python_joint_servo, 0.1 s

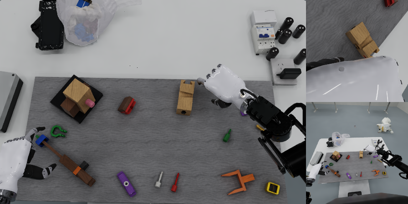R joints 44 -29 31 59 -132 -6 15, 519 -150 117, 7 47 -88, 66 64 39, 58, tips -57 103 188, -61 180 203, -63 120 151, -83 124 141, -103 129 132. L joints 18 52 -54 -114 108 35 23, 327 286 168, 44 -64 -63, 90 28 33, 91, tips 33 89 185, 33 209 191, 43 127 147, 64 131 139, 85 135 132. Camera 150 3 977, 36 1 -93, 2 -100 0
right.servo_j([0.776, -0.504, 0.541, 1.035, -2.298, -0.107, 0.269])
right.gripper.move(0.058)
right.move_thumb(-0.057, 0.103, 0.188)
right.move_index(-0.061, 0.180, 0.203)
right.move_middle(-0.063, 0.120, 0.151)
right.move_ring(-0.083, 0.124, 0.141)
right.move_little(-0.103, 0.129, 0.132)
left.servo_j([0.310, 0.910, -0.937, -1.990, 1.882, 0.603, 0.397])
left.gripper.move(0.091)
left.move_thumb(0.033, 0.089, 0.185)
left.move_index(0.033, 0.209, 0.191)
left.move_middle(0.043, 0.127, 0.147)
left.move_ring(0.064, 0.131, 0.139)
left.move_little(0.085, 0.135, 0.132)

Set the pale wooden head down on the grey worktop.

right.servo_j([0.851, -0.480, 0.481, 1.004, -2.378, -0.098, 0.341])
right.gripper.move(0.057)
